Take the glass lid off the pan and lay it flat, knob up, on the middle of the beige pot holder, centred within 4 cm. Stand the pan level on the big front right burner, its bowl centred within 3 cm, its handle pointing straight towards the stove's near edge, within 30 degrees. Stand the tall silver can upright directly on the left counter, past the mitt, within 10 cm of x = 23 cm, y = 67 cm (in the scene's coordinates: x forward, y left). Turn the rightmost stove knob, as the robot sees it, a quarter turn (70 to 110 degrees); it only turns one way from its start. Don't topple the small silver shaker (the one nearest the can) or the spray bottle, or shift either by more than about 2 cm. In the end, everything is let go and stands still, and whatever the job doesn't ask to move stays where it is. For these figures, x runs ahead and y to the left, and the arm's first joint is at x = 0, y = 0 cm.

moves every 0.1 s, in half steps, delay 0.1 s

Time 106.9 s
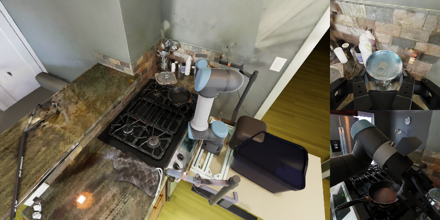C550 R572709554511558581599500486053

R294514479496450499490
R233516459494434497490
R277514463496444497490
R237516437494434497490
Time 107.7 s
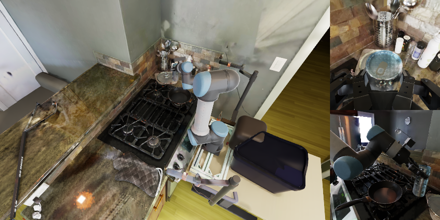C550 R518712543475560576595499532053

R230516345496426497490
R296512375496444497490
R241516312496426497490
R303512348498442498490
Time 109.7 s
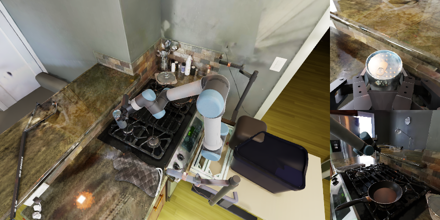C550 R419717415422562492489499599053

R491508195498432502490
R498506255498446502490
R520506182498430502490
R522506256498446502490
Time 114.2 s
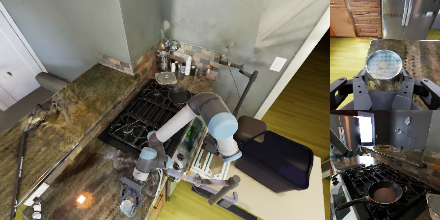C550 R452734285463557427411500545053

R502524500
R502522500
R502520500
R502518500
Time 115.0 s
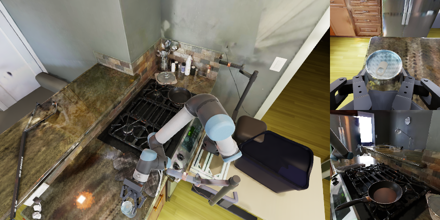C550 R452738285463557427411500545053

R502512502
R502512502
R502512502
R502512502
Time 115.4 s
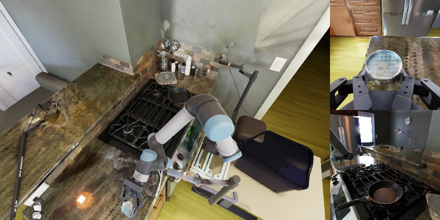C550 R452739285463557427411500545053

R502512502
R502512502
R504512503
R504512503
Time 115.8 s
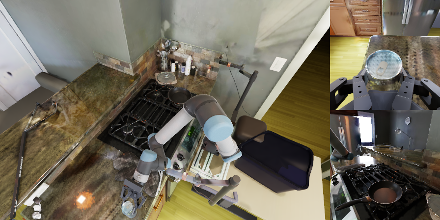C550 R452740285463557427411500545053

R504510503
R504510503
R504510503
R504510503
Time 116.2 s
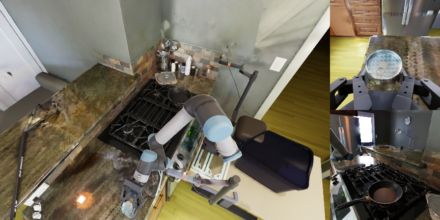C550 R452740285463557427411499545053

R504510503
R504510503
R504510503
R504510503
R504510503
R504510503500502498532
R504510503500502498532
R504510503500502498532
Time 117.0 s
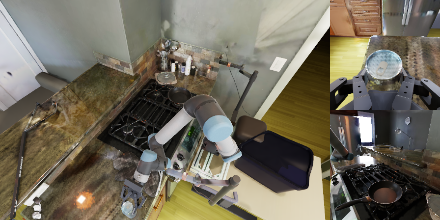C550 R452740285463557427411499545053

R504510503500500498532
R504510503500500498528
R502506500500500498513
hold
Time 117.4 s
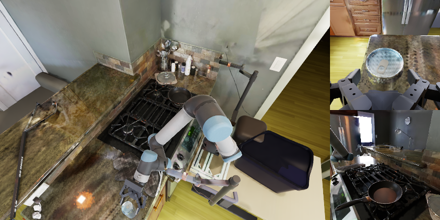C550 R452741285463557427411500545085

hold
hold
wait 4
R511460527
R526422556
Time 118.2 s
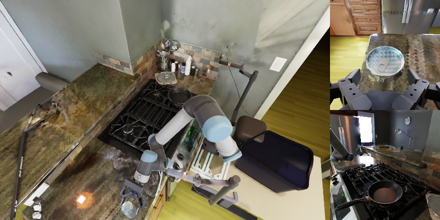C550 R453742286463558427411501545085

R539388583
R548364601
R541390581
R530422557
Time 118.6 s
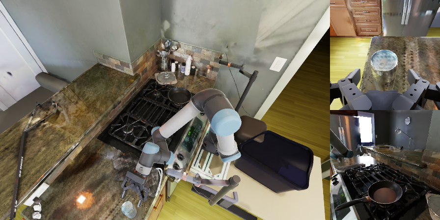C550 R457728295463558427411501545085

R520454532
R511476516
R506488509
R503494505
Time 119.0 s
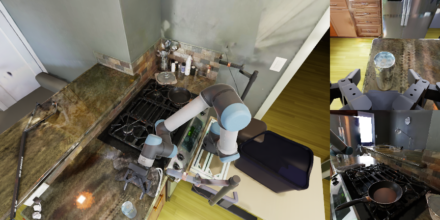C550 R459723299463558427411501545085

R502496502
hold
hold
hold
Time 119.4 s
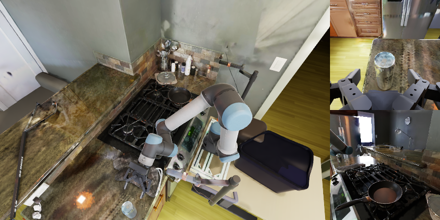C550 R459723299463557427411501545085

hold
hold
hold
hold
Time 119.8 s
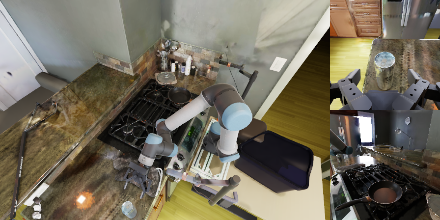C550 R459722299463557427411500545085

hold
hold
hold
hold
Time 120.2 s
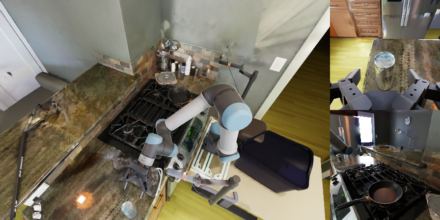C550 R459723299463557427411500545085

hold
hold
hold
hold
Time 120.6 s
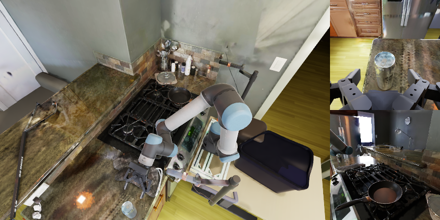C550 R459723299463557427411501545085

done
